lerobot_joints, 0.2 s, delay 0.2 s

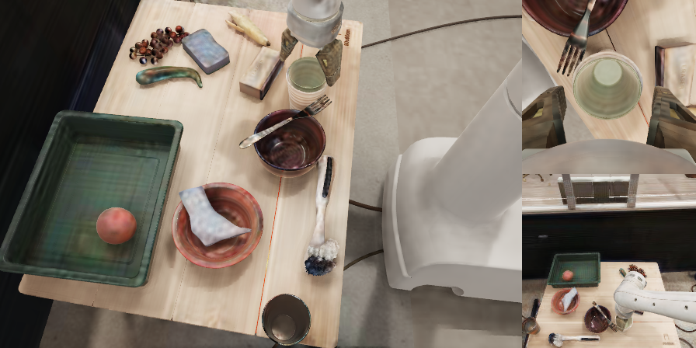R joints -28 37 72 106 -39 65 -3, 400 -91 128, 0 0 -100, 88 -47 0, 99. Camera 423 479 760, 6 -46 -89, -99 -12 0
{"j1.pos": -28.1, "j2.pos": 37.2, "j3.pos": 72.0, "j4.pos": 105.6, "j5.pos": -38.5, "j6.pos": 65.5, "j7.pos": -2.5, "grip.pos": 65}

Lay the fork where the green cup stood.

{"j1.pos": -26.4, "j2.pos": 33.8, "j3.pos": 73.6, "j4.pos": 101.7, "j5.pos": -33.7, "j6.pos": 70.0, "j7.pos": 2.0, "grip.pos": 55}
